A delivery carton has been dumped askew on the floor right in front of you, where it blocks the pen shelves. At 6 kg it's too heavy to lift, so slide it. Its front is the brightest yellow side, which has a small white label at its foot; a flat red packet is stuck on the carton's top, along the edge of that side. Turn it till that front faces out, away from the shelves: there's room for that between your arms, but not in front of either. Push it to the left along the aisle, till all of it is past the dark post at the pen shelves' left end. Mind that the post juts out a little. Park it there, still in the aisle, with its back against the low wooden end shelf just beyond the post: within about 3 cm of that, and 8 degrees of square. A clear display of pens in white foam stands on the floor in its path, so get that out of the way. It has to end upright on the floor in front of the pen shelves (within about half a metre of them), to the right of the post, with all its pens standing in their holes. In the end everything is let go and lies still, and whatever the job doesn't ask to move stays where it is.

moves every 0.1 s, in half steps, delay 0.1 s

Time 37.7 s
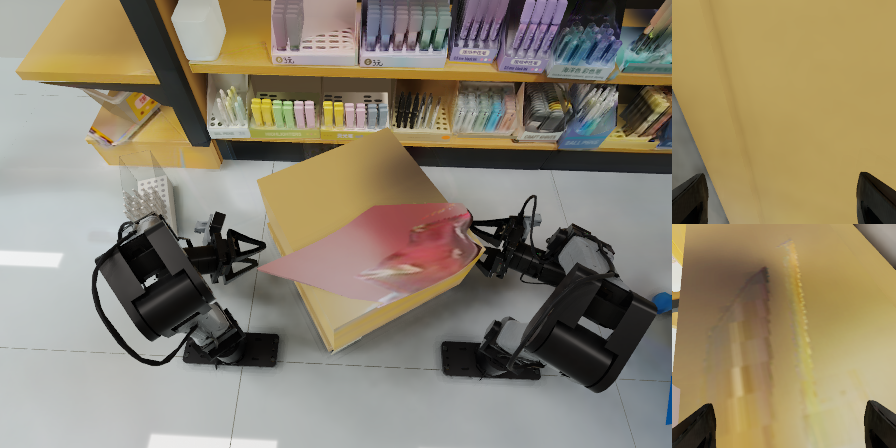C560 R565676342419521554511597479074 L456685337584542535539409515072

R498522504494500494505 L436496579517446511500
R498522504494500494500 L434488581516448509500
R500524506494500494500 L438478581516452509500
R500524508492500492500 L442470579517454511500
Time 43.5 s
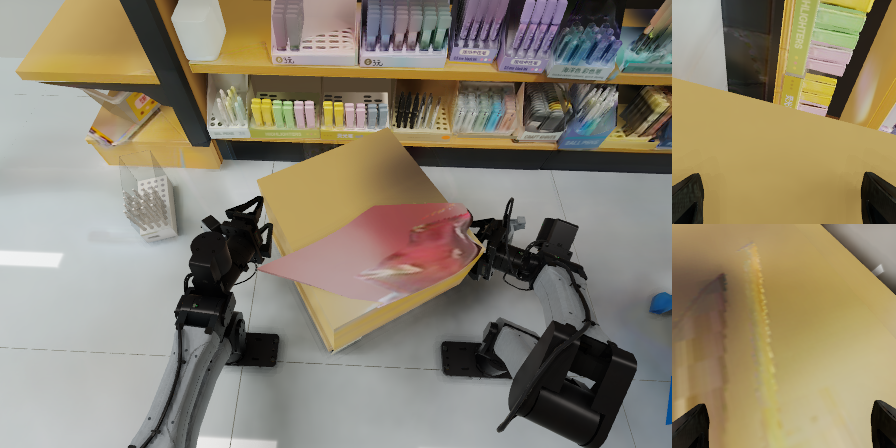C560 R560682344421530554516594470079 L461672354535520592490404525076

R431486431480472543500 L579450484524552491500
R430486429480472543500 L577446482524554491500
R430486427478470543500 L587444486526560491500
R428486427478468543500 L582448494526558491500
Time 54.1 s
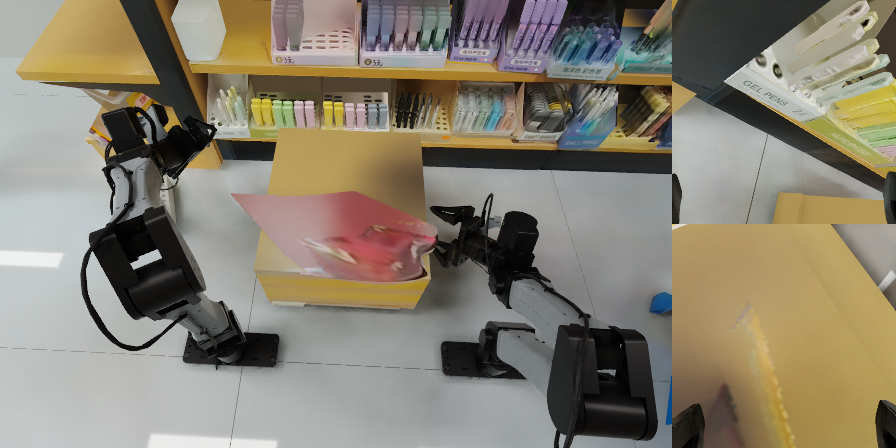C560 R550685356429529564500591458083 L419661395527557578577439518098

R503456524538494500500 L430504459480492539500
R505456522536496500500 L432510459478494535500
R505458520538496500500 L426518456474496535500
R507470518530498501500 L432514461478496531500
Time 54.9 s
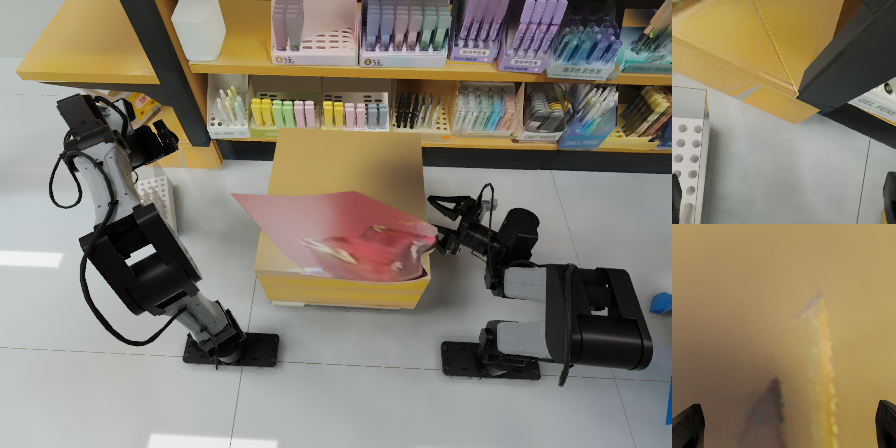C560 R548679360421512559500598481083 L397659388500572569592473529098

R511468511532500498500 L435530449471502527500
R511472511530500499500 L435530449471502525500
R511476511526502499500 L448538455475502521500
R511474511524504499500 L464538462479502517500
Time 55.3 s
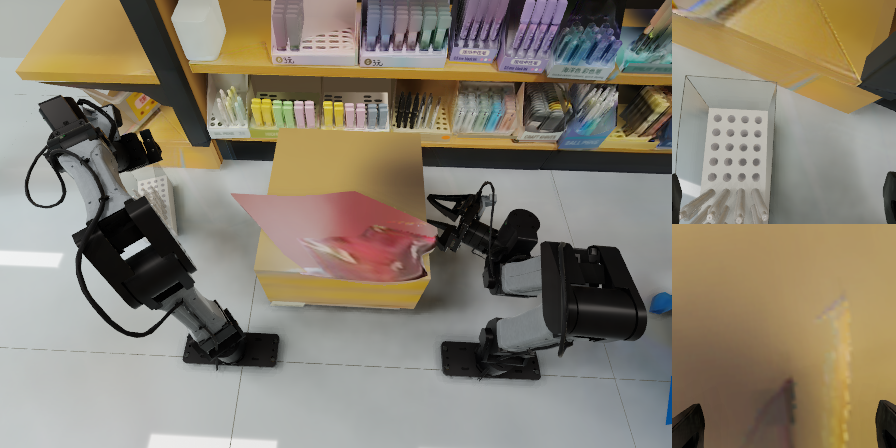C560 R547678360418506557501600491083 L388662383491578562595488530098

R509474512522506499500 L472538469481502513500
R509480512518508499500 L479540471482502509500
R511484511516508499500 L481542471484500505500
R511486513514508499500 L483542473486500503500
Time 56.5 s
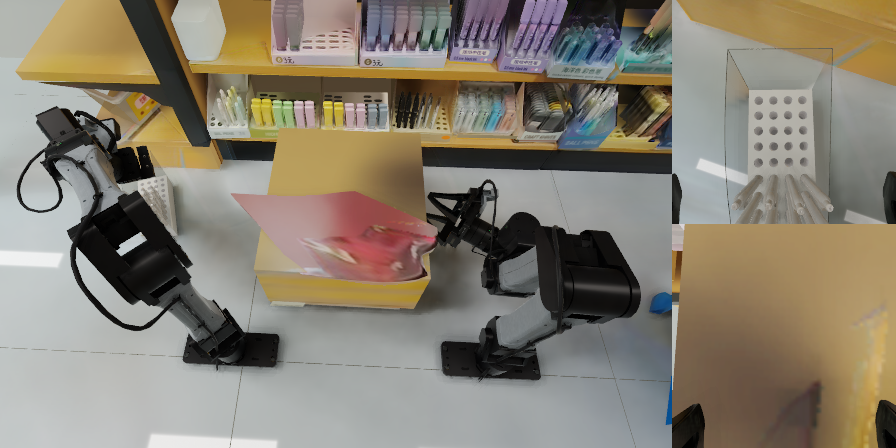C560 R547674360417500556502600504083 L383668380485582555596500528098

R506498508502506500500 L495520482494498498500
R504498506 L497518484494498498500
R504500504 L499514488
L500504496
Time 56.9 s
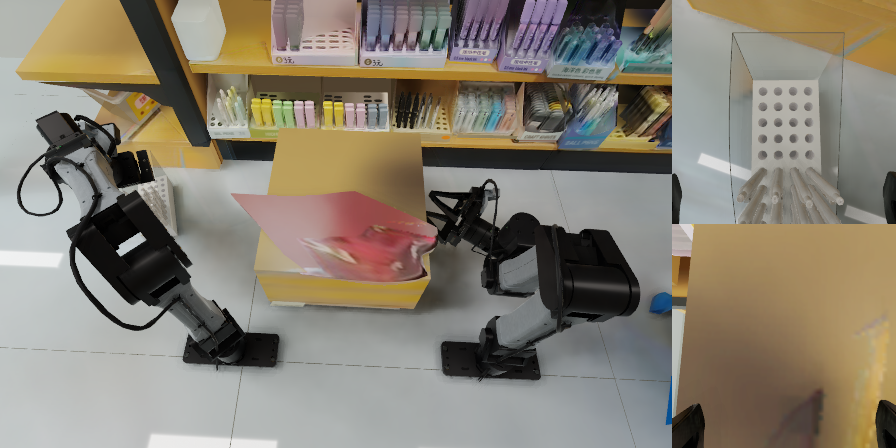C560 R547674361419499558502600505083 L382671378484583553596500528098

hold
hold
L504526502
L506550504
L506548504
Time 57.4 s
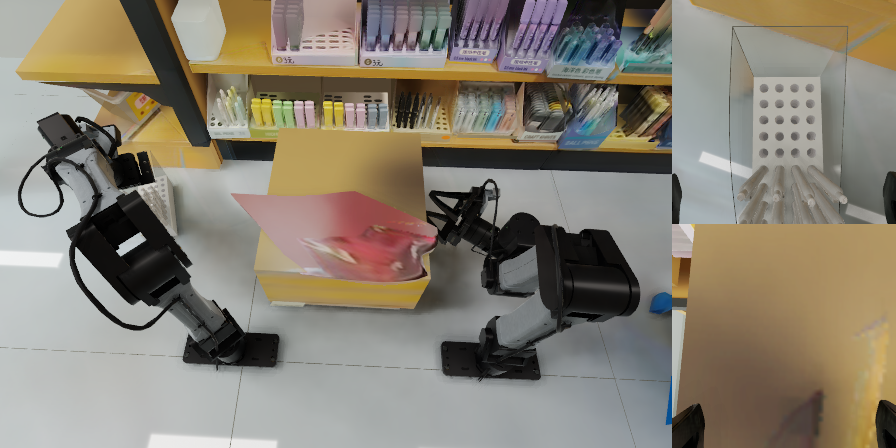C560 R547674361419499558502600505083 L383674377485584551596500528098

L499540512
L491526522506500504500
L491524522506500504500
L493524520506500504500
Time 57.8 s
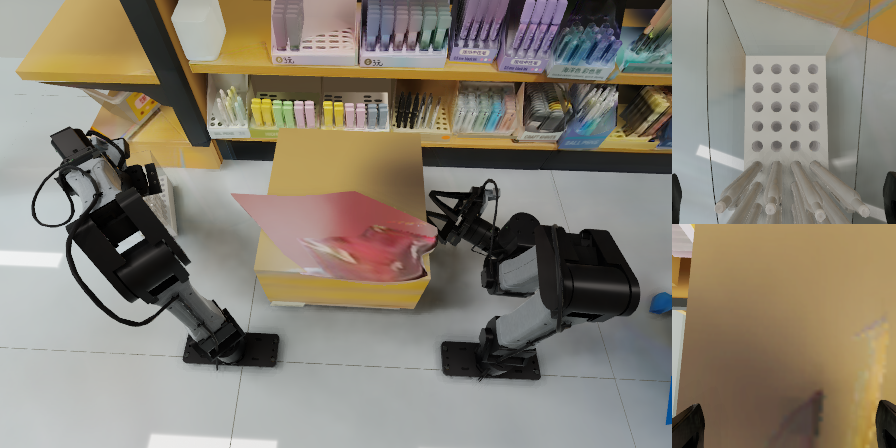C560 R547674361419499558502600505083 L383682377486585550596499529098

L495520518506500504500
L497514518506500504500
L497510518506500502500
L499510518
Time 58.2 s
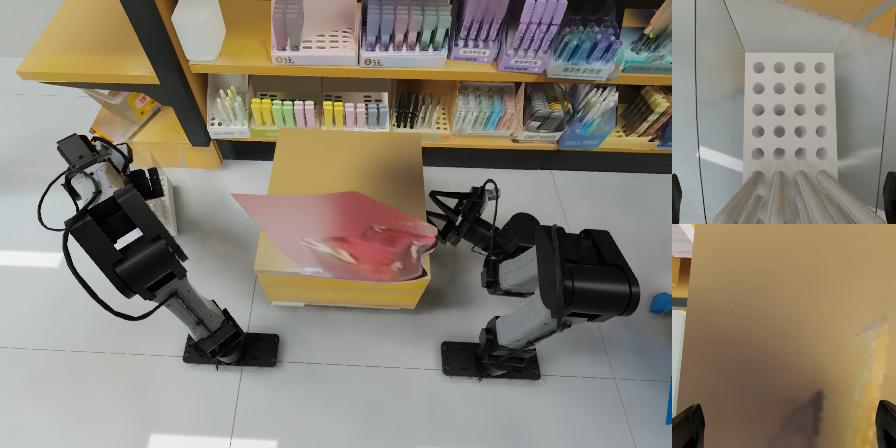C560 R547674361419499558502600505083 L382686378485585551596500529098

L501512518
L501514516
L503512516
L503504514504500502491
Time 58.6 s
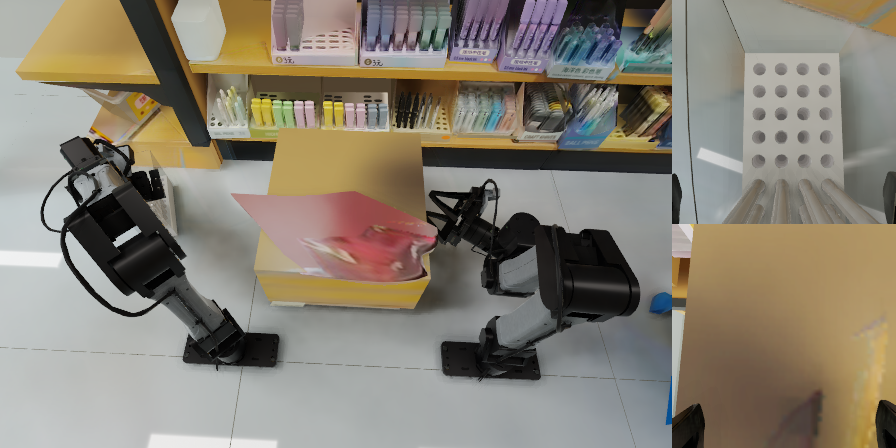C560 R547674361419499558502600504083 L382688379485585551596500529098

L503498512504500502491
L505496512504500500494
L502496510
L502496510
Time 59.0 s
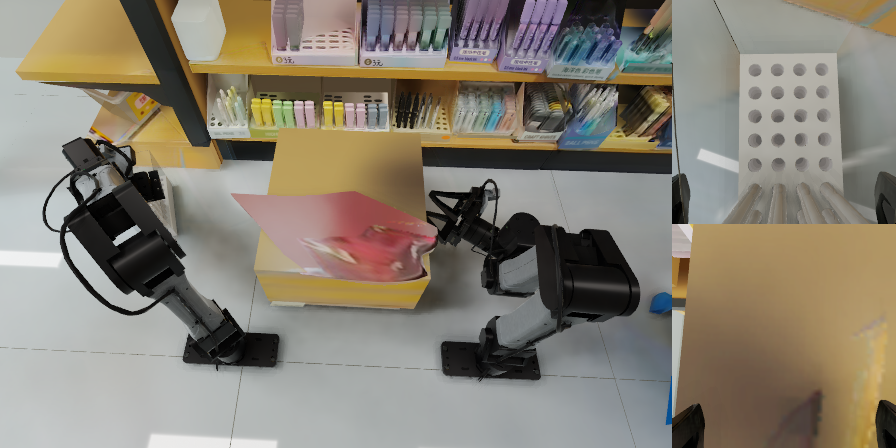C560 R547674361419499558502600504083 L382689379485584551596500528089

L502496508
L502498506502500500480
L502500504500500500480
L500500502500500500489
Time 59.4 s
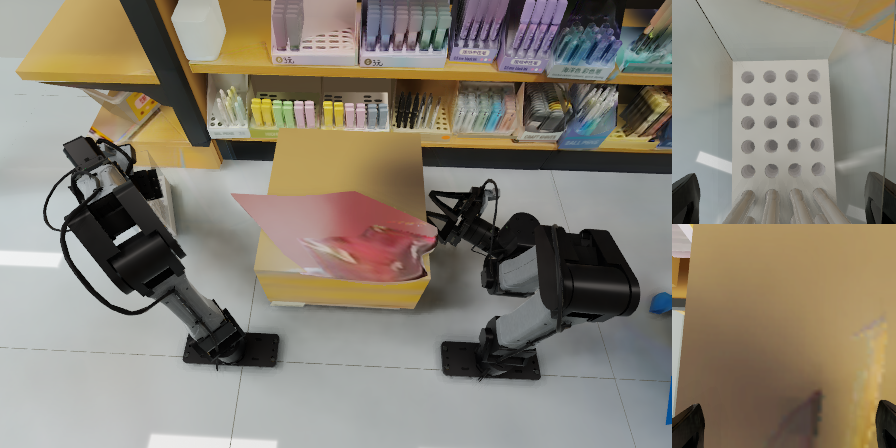C560 R547674361419499558502600504083 L382688380485584552596500528076

L500500500500500500493
L500500500500500500493
L500500500500500500493
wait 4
L500480498
L502460498
L506428492500498500490
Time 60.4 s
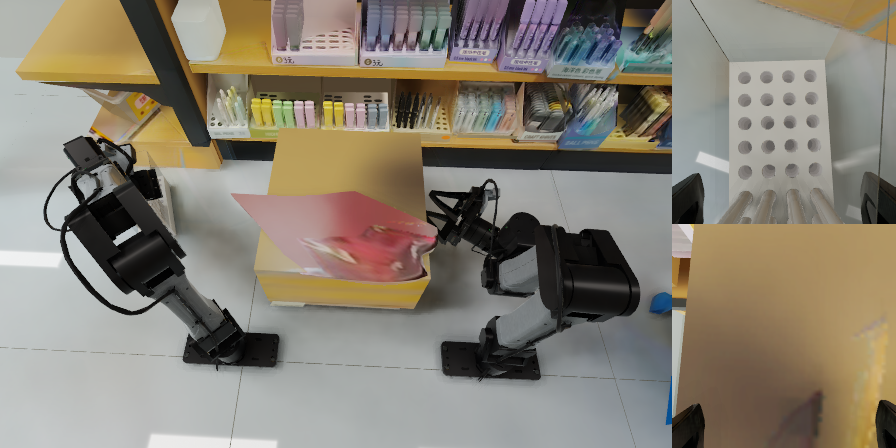C560 R547674362419499558502600505083 L382688380485584552596499529076

L507396488502494502490
L511368481506490504490
L517348475508486508504
L524342465510482507500
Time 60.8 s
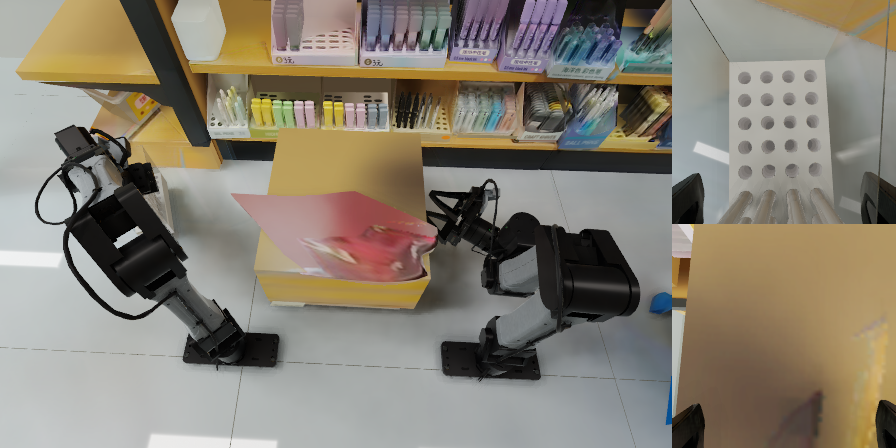C560 R547674362419499558502600505083 L383677379484585550595499532076

L530348458508480508490
L532358450506476504490
L533364446506474504490
L533366442506474504504
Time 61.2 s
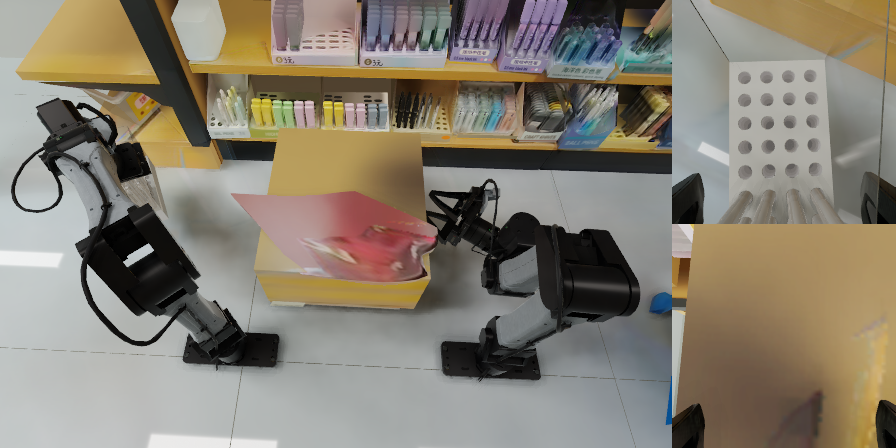C560 R547674362419499558502600505083 L387658374478583550591500541076

L535366438506474504500
L535364438506474504490
L533364438506476506490
L533368440504480504490
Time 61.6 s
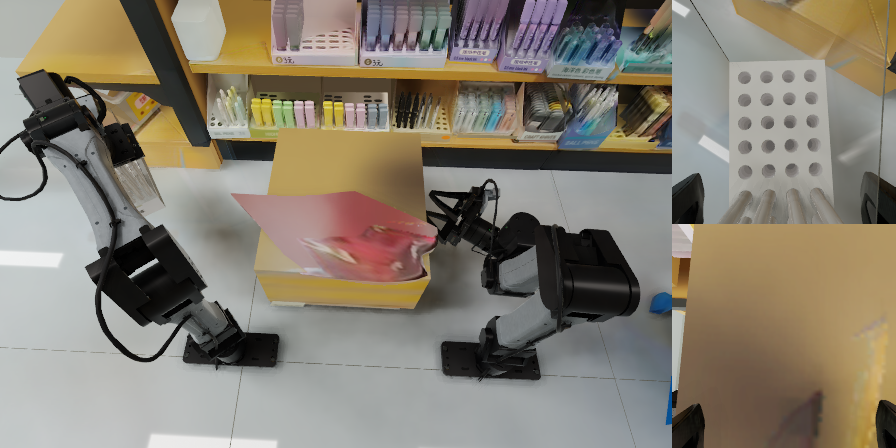C560 R547674362419499558502600505083 L392640369471582550586499551076

L531370440502482504504
L526384451500488502500
L518408461496492498490
L514454469492494496490
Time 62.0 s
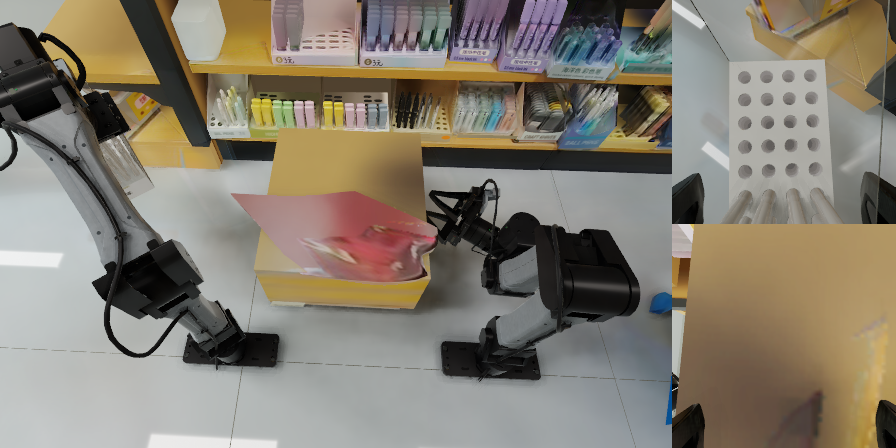C560 R547674362419499558502600505083 L394619364466578552583500556076

L513484471492496496490
L513502471492498496504
L509494480
L503488486500498504490
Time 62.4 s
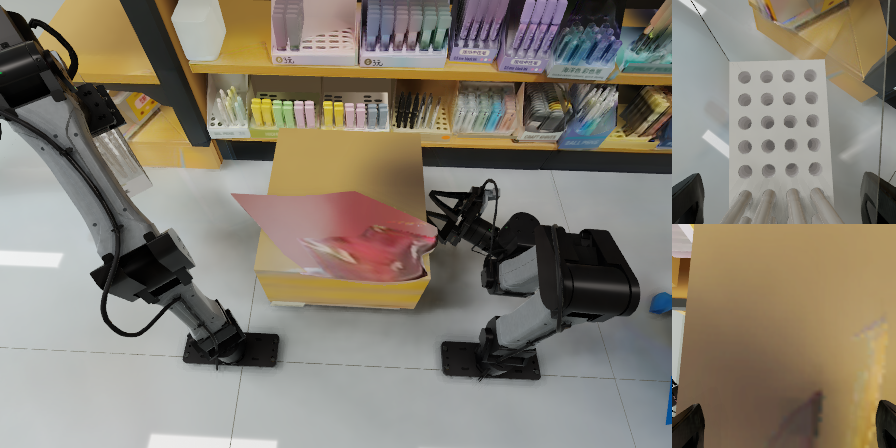C560 R547674362419499558502600505083 L396619362468582547583499556076

L502484490502498506490
L500482492504498506490
L502484494504500504504
L502486496
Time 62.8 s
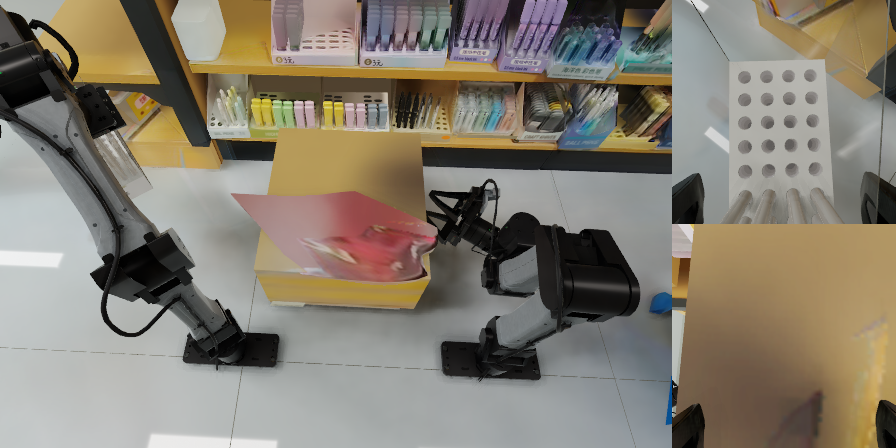C560 R547674362419499558502600505083 L396618362467582547582500557076

L502490496502500502490
L502496496
hold
L500500498500500500504
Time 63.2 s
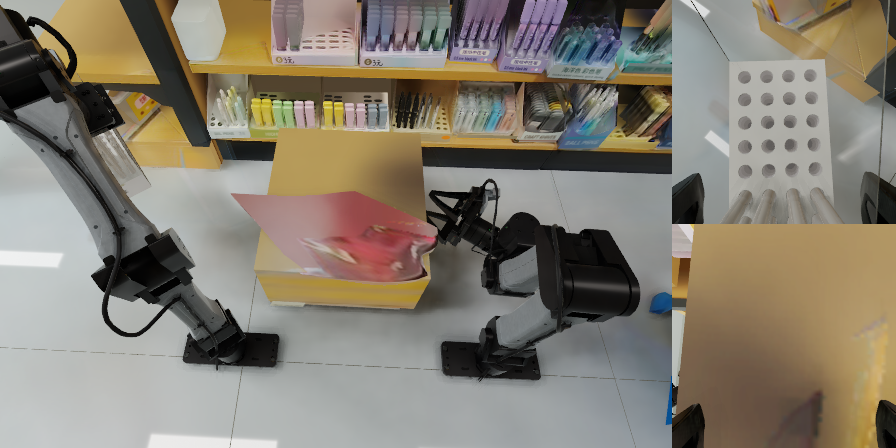C560 R547674362419499558502600505083 L396617361467581548582500557076

hold
R486500501 L500500498500500500490
R468500504
R462500502500498500500
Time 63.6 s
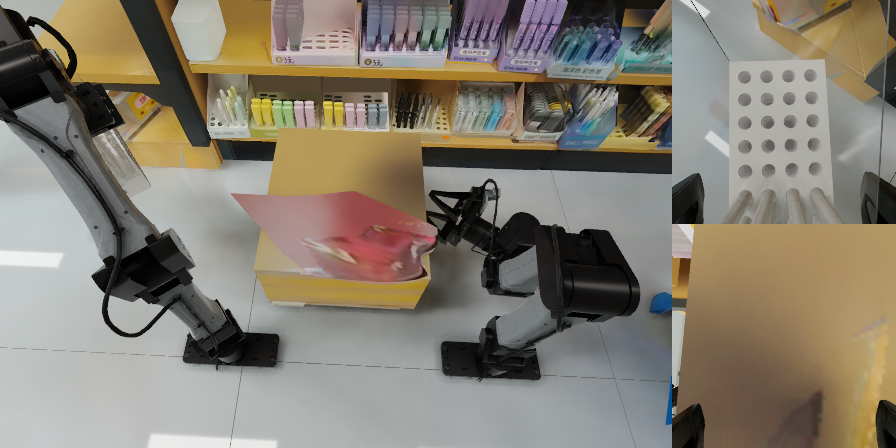C560 R546674362419499558502600505083 L396616361466581548582500557076

R462500500 L502502500500500500504
R471500487500492500500
R464502470500480500500 L500502502500500500490
R449502446500462498500
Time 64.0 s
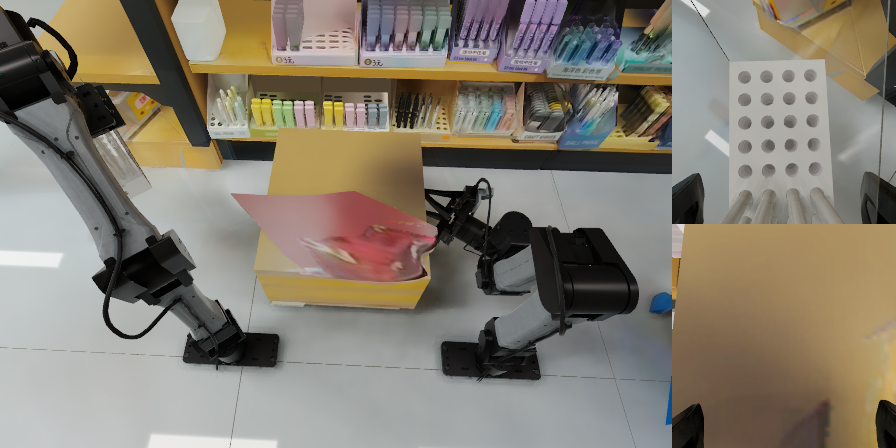C560 R544674362420499560502600505083 L396617361467581548582500557076

R436504427500450498500
R426502420502442498500 L498498502502500502504
R418502414502436496500
R416502416504436496500 L498498502502500502490
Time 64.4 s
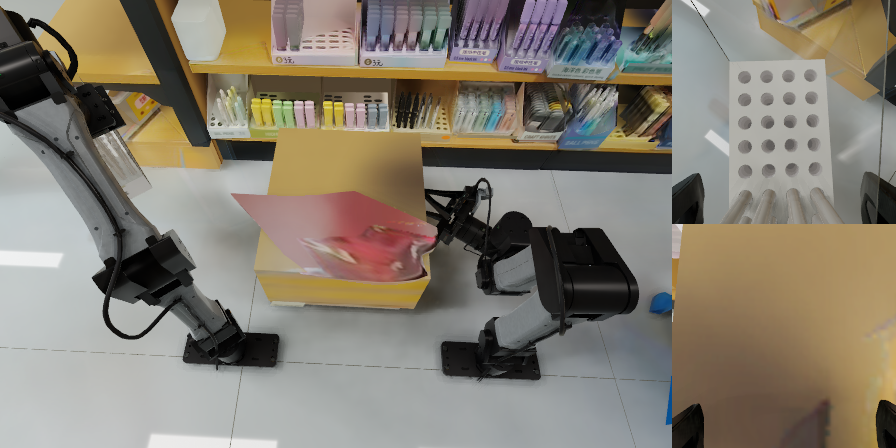C560 R544674362419499559502600504083 L396617361467582547582500557076

R412502418506436496500 L498496504
R410500420506434496500 L498496502
R408500420506434496500 L498498502500500500504
R408500420506434496500
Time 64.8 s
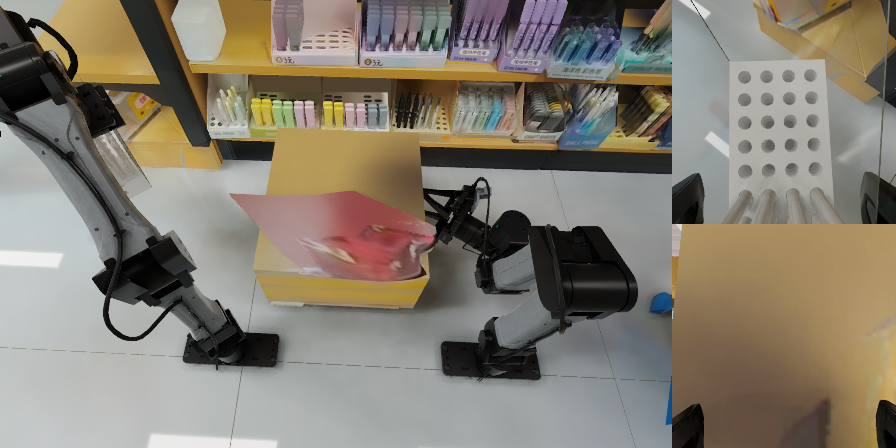C560 R542674363418499558502600504083 L396617361466581548582500557076

R410500420508436496500 L500500500500500500490
R410500420508436496500
R410500420508436496500
R410500420508436496500 L500500500500500500504
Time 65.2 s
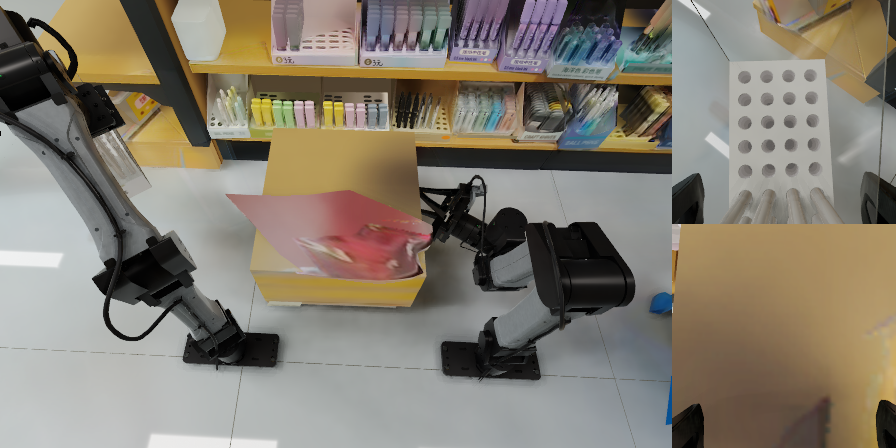C560 R541674363417499556502600504084 L396617361466581548582500557076

R410500420508436496500
R410500418508436496500 L500502500500500500490
R410500418508436496500
R410500418508436496500
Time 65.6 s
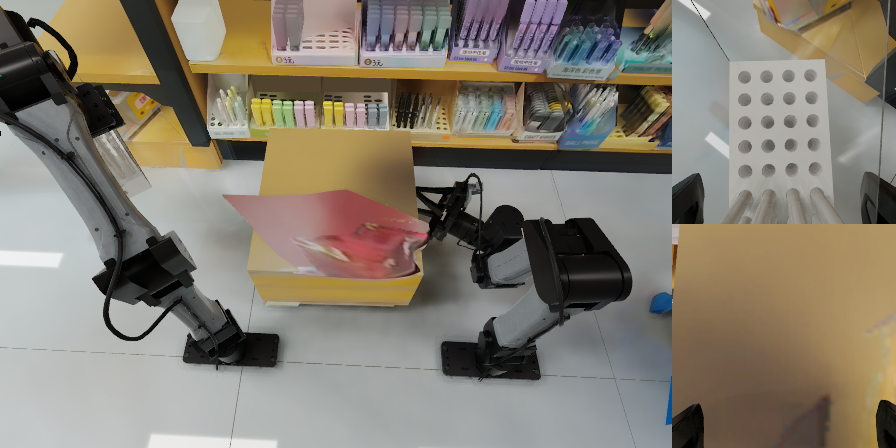C560 R539674364416499554502600504084 L396617361466581548582500557076

R404500421508434496500 L500500500500500500504
R406500421510436496500
R410500418510436496500 L500500500500500500490
R412500418510438496500
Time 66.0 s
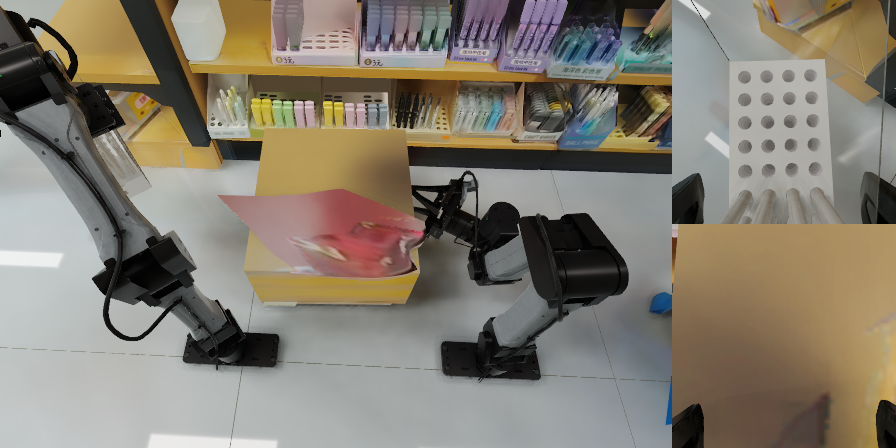C560 R537674364414499552501600505084 L396617361466581548582500557076

R412500418510438496500
R412500418510438496500 L500500500500500500504
R406500413510434496500
R404500419510436496500 L500500500500500500490
